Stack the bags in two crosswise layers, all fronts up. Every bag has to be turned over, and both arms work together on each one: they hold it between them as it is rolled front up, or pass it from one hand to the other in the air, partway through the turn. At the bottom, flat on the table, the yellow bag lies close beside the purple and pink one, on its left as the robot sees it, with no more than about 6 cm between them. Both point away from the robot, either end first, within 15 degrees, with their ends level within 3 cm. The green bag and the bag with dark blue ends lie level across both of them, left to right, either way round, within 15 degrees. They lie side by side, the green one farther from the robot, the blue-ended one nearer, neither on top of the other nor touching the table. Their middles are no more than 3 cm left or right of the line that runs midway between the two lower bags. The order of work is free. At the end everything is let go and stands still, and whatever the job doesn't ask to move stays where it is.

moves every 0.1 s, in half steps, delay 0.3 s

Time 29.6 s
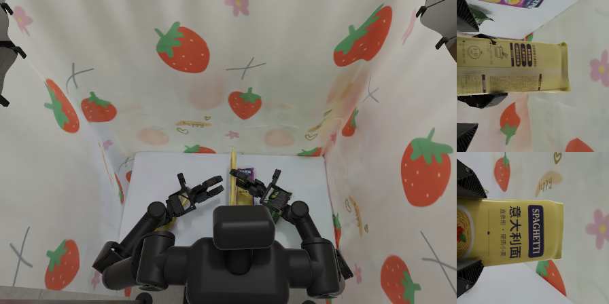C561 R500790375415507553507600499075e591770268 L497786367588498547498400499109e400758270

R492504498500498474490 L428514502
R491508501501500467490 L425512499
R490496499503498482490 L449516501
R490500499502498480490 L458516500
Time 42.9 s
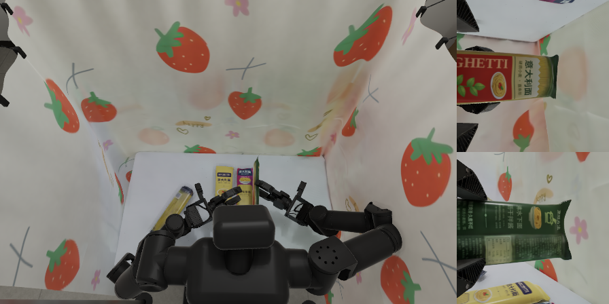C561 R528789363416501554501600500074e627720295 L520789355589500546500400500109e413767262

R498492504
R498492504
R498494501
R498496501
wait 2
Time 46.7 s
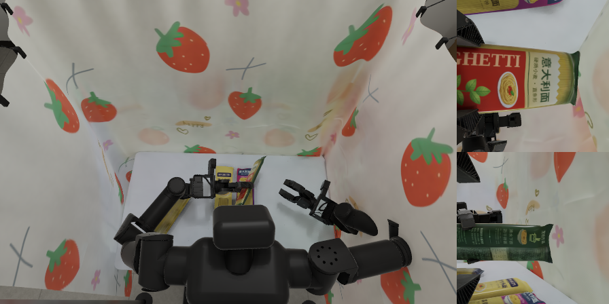C561 R554786362415499553499600501108e633714284 L526794361593536508537409482074e414761298

R521506499 L481504526517526520490
R519506500 L480506524518526522490
R519506500 L481508523518528522490
R518506498 L483508522520528518490
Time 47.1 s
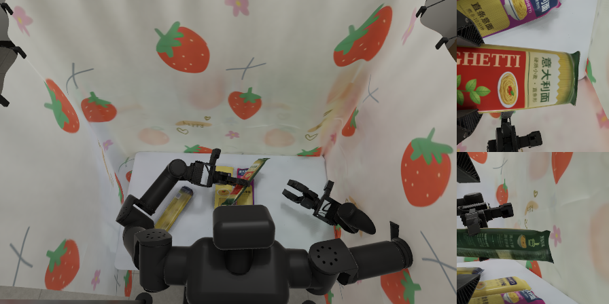C561 R558785362416499553499600501108e633714283 L521797365586551495546419464074e417753312

R518508498 L483508522520526518490
R519508500 L482510520522526517490
R518506498 L484512519522528517490
R513506499 L485512518524528516490e501452532
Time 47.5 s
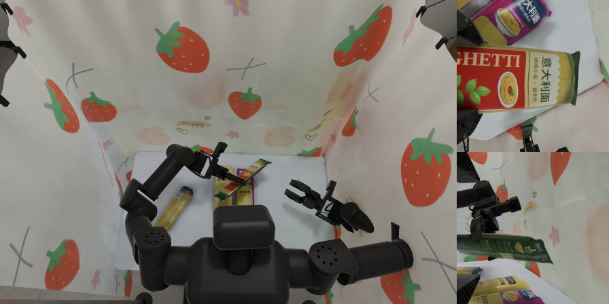C561 R560785362416499554499600501108e633713283 L517800369575565487548433443074e420744323

R509508499 L487512517524528513490e498456527
R506508499 L483516518526528512490
R506508499 L483520518526526512490
R505508497 L486518516527526509490
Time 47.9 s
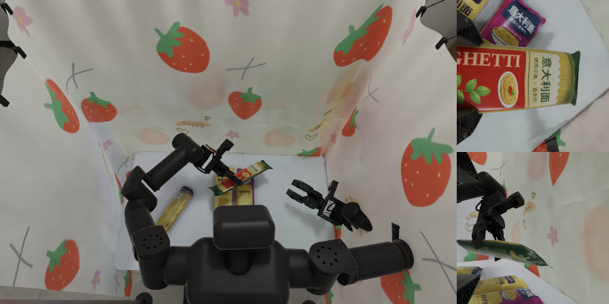C561 R562785362416499554499600501108e634713282 L514803372565575484540449424074e421737329

R505508497 L487518513527528509490
R503506498 L487520513527528509490
R503504501 L488520512528528507490
L487522513528526504490
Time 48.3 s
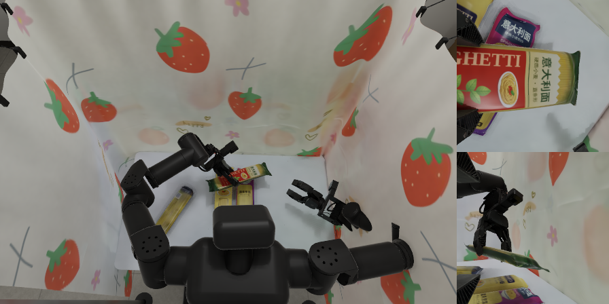C561 R562785362416499554500600501108e634713282 L510808375555582487527467409074e420732331

L486524511528526504490
L489524509527528502490
L492524510528528499490
L492534510516516499490
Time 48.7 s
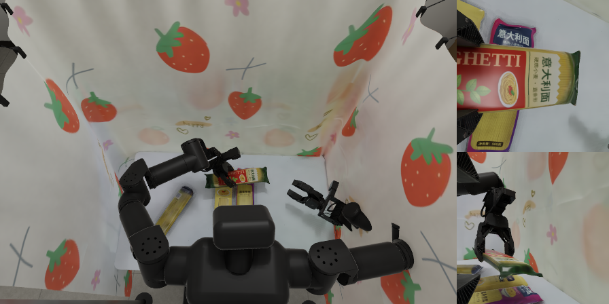C561 R562786362416500554500600500108e634713282 L508813377550586493509487401074e418730330

L491538505
L493536507
L495526508
L498522508
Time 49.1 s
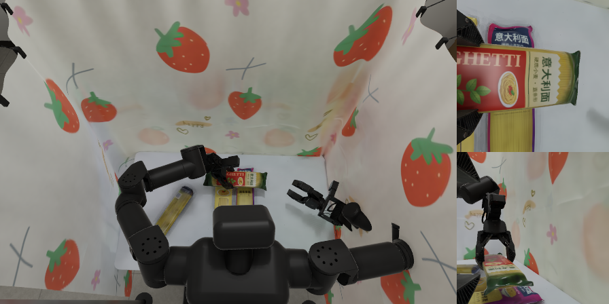C561 R562786362416500554500600500108e634713282 L507819378550587497495499400074e416731329

L498518508
L498514508
L496512509
L498512508
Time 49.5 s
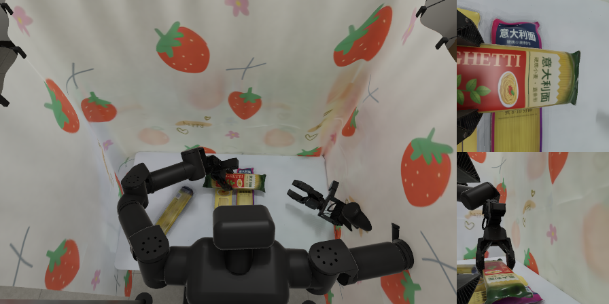C561 R562786362416500554500600500108e634713282 L506824378550587496495498400074e417733329

L498512508e503514493
L498508508
L500502507502498499518
L500500507503498501518
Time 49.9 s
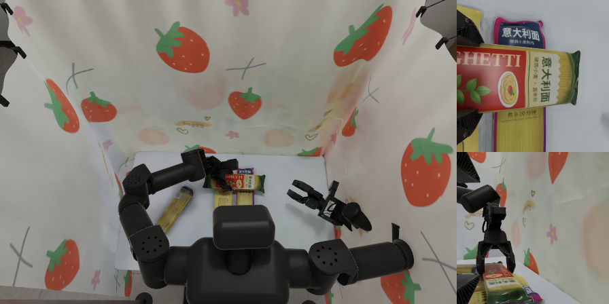C561 R562786362416500554500600500108e634713282 L506827378549587497495499400074e418735328

L500500507503500501515
L496504505503500501507
L494504506
L493506504
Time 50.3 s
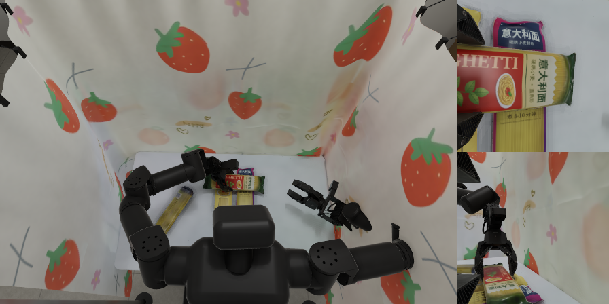C561 R562786362416500554500600500108e634713282 L507826379550587497495499400090e418736328

L496504500
L496504500
L497502502
hold
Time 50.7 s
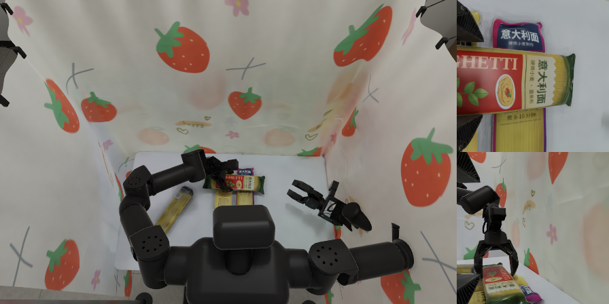C561 R562786362416500554500600500108e634713282 L506827379550587498495500400091e418736328

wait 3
L500482500
L500466500
L497446499500492500500
L493440497500486500500
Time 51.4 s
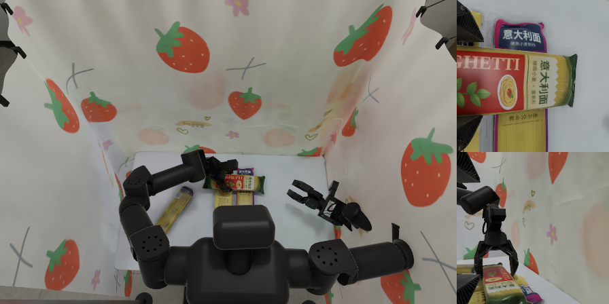C561 R562786362416500554500600500108e634713282 L506826379549587498496500400091e417735328

L484448493501476497492
L474458488501466497492
R479500496 L458472477500464500493
R457502496 L452476471499464498500
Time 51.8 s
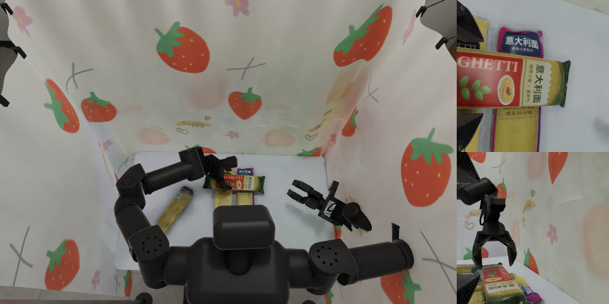C561 R562786362416500554500600500108e634713282 L503816379549587504507501400090e412733326

R437500489 L442484467499468498500
R428502490 L437490466499472498500
R435500490 L447494471499476498500e462518446
R437500489 L447498471500478500500e466516445
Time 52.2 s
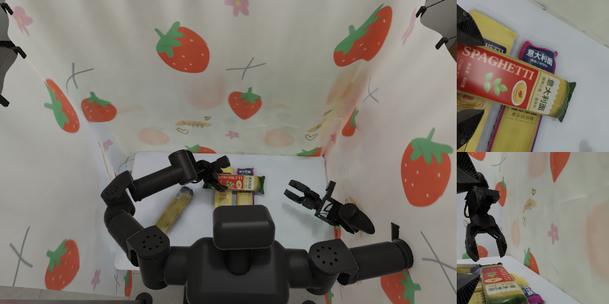C561 R556786362416501555501600501108e633714283 L493812375546587517534501406083e402734317

R433502490 L444500466499478498500
R424502488 L434504465497478499500
R452500490 L460502480500486500500
R453498492e495520503 L461502479500488500500
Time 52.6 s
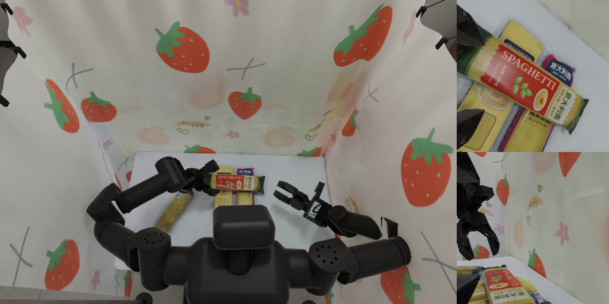C561 R543787361416501555501600501108e632716286 L480812369543587525550501413083e394735307

R440500494e491526508 L450502472499484498500
R424498488 L432506466498480501500
R452498490 L460504477500488500500
R453498492 L460506477500488500500
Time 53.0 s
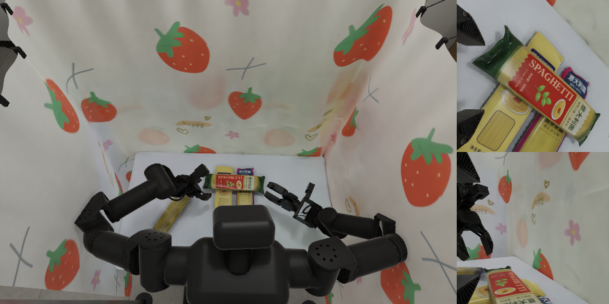C561 R532788360416501555501600501108e630720288 L470812365540587530560500420083e387732298

R440500494 L448508473500482500500
R423498489 L434512465498480501500
R453498492 L461508475499490498500
R453498492 L459510476499488498500
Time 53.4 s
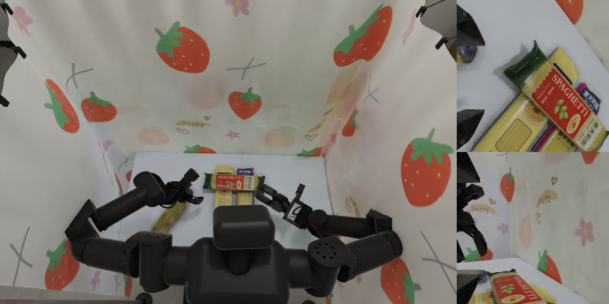C561 R521788359416501554501600501108e628724292 L459814360535587535569501428083e381725289

R440500494 L450514472499482498500
R427496488e475540513 L439520465498482501500
R452498490e483530503 L462514472498488501500
R464498494 L471514476497492499500
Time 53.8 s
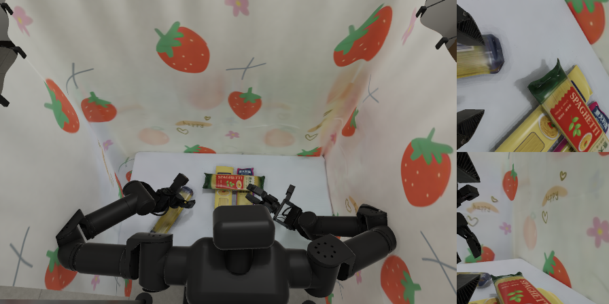C561 R510789358416501554501600501108e624729296 L448815356532586539577500436083e377717283

R464498494 L475514482499494498500
R463494493 L471516483498494501500
R469496496 L474512485
R475496497 L479510489498496501500
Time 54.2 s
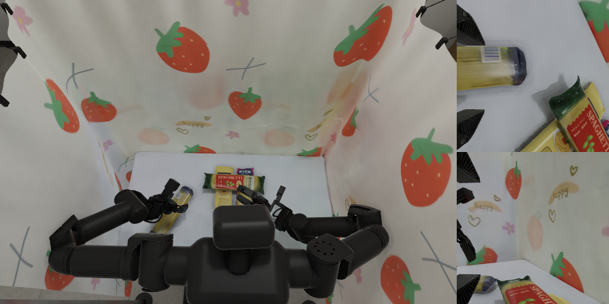C561 R502789357416501554501600500108e620734298 L441818352529586541582500442083e375711279

R479498496 L483508492
R483498496 L489506493500496500500
R486498497 L489506493
R487498498 L489508493
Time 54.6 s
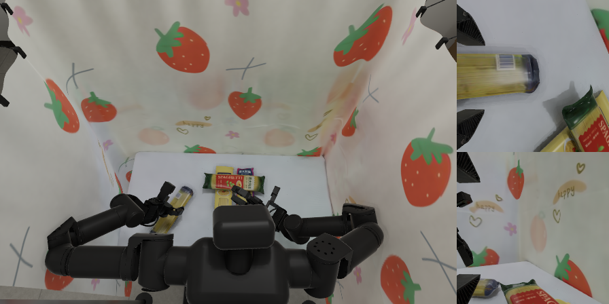C561 R497789356416500554501600500108e617737300 L437820349527587541583500444083e375709278

R485498498 L490506495500498500500
R487498498 L491504496
R493498500 L495502496
hold
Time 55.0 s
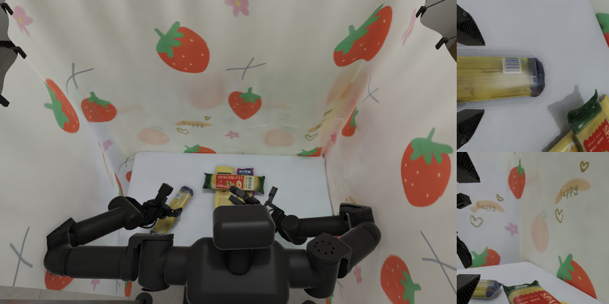C561 R494789356416500554500600500108e616738301 L435821349527587542584501446083e375708277

Re502504492
Re502504492
hold
hold
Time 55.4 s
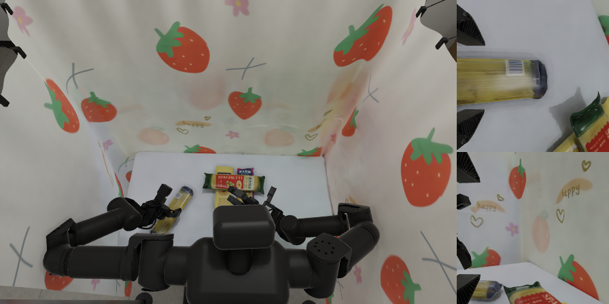C561 R493789356416500554500600500108e615739301 L434822348526587542584501446083e375707277

hold
L504516495499496498500
L506532491499492498500
L504546491499494498500
L501548494
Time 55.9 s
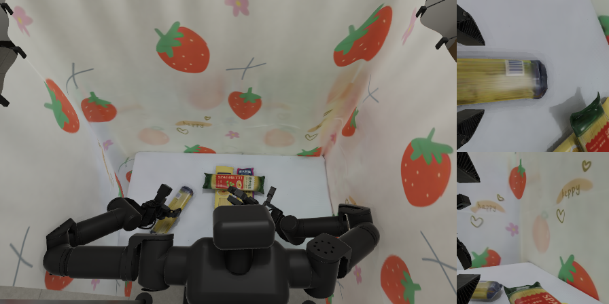C561 R493789356416500554500600500108e615739300 L434822348526587543585500447083e375709277

L500540496
L501528497
L500516500498500501465
L498508501498500501465
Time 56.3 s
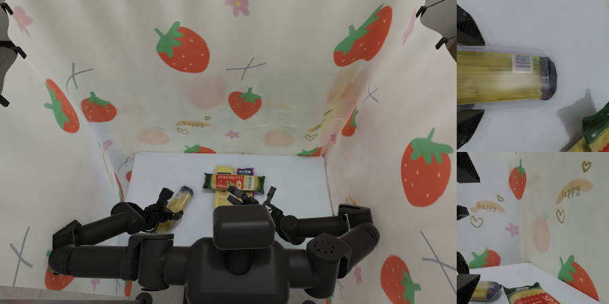C561 R493789356416500554500600500108e615739300 L435831347526586543586500449083e376714277

L499502503500500500473
L499500503500500500485
L499496503500500500484
L499494503500500500484
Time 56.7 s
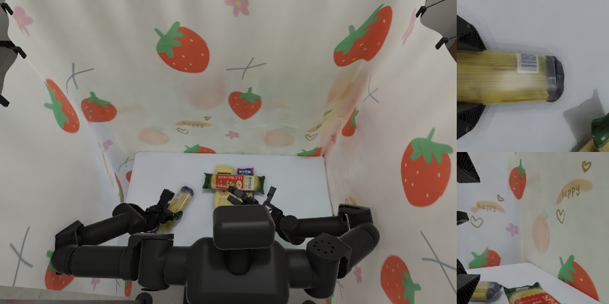C561 R493789356416500554500600500108e615739300 L435833346526587542586500449065e376716278

L501474502
L503454505
L510430513502498496490
L514418515500498493490
L518428515494494483490
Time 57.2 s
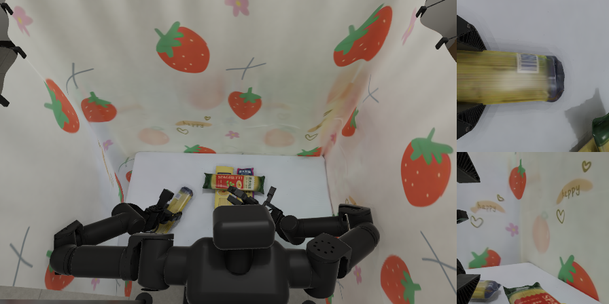C561 R493789356416500554500600500108e615739300 L434830345525588541586499449065e375712277

L519442516488490472490
L520452518488490470490
L519454523489488471490
L525458522487488468490
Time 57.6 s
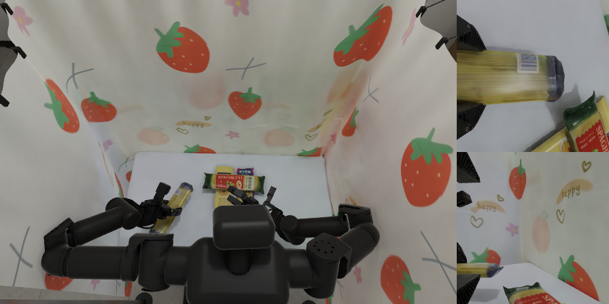C561 R493789356416500554500600500108e615739300 L439817346535586536587484454065e374704276

L531458523487488468490
L535462526488488470490
L543462525490488469490
L549466526491488466490
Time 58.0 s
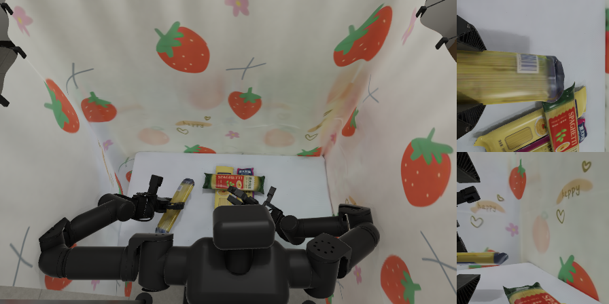C561 R493789356416500554500600500108e615739300 L444809348551580531584459465065e374703276

L551468525491488466490
L553470526491488466490
L557470528492490465490
L562472528492490465490
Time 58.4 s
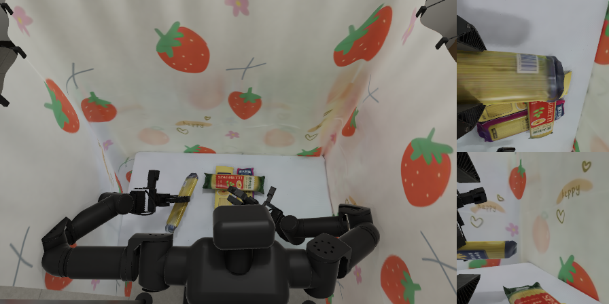C561 R493789356416500554500600500108e615739300 L453803352567568530574437477065e375707278

L561474526492488465490
L561476526494488464490
L561478523494488464490
L559480523493488462490e519564500
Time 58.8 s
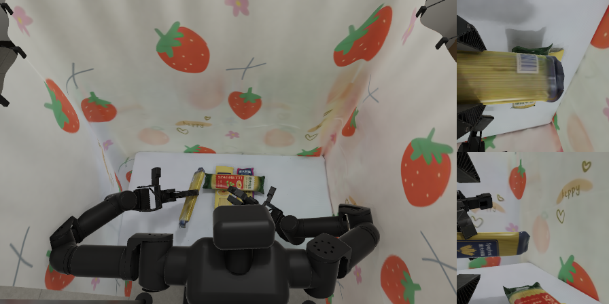C561 R493789356416500554500600500108e615739300 L465798357579552531558420487065e376715280

L553480521493490466490e520564497
L533486515496492479490
L526484512498492478490
L526482515499492475490
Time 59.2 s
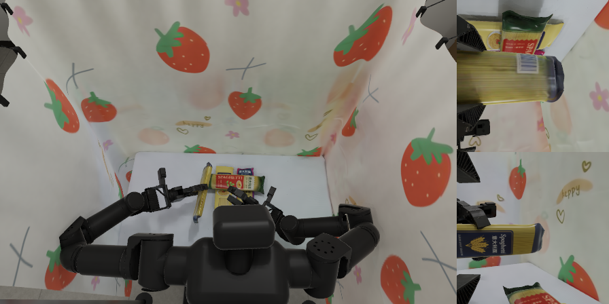C561 R493789356416500554500600500108e615739300 L477795361587533536537407495065e379725282

L526486512498494478490
L518488510498496485490
L518482510498492478490
L523476511499490468490
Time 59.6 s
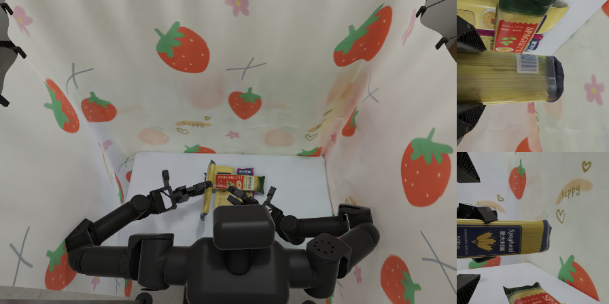C561 R493789356416500554500600500108e615739300 L482793363589521540523403498065e382732281

L520482506498490471490
L510484505499492475490
L503488505501496486490
L502492503
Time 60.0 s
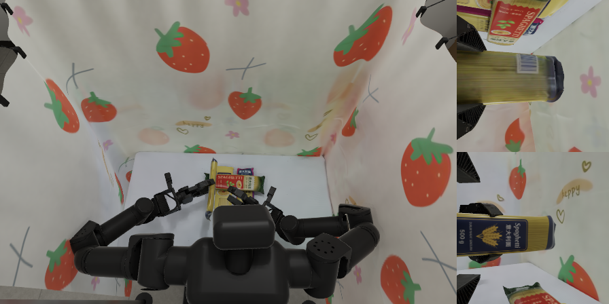C561 R493789356416500554500600500108e615739300 L486790364589506545506400500065e385738281

L501490502
L501490502
L502490503
L502490503
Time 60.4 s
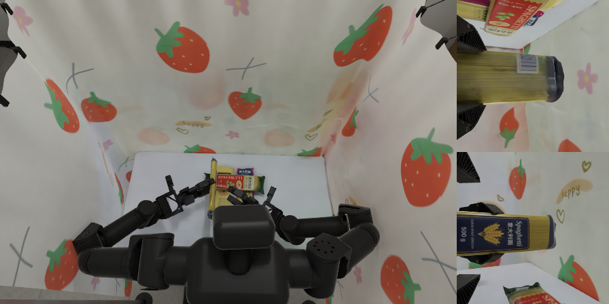C561 R493789356416500554500600500108e615739300 L486790364589501546501400501065e386740281

L502492503
L501494502
L503496501
hold
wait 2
